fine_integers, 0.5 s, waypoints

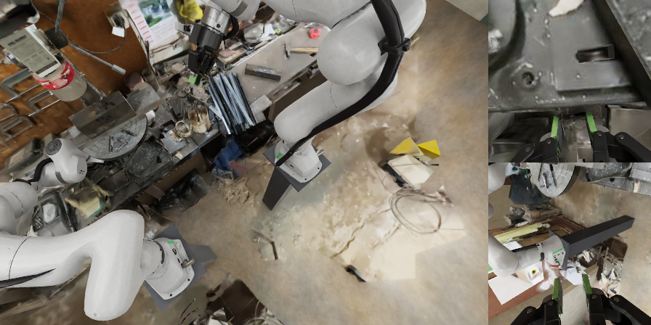R 340 -135 535, -25 75 -61, 19 -58 -79, 30. L 582 337 40, 7 -21 -97, -100 -5 -6, 35. Camera -186 79 1179, 27 -22 -94, -64 -77 0
34007,-13466,53512,-22084,-3544,1722,2974,58209,33673,3995,21783,-20886,2983,3523

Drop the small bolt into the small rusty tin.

33993,-13450,53536,-22084,-3528,1722,2997,56868,34443,5074,21512,-20781,3126,2473
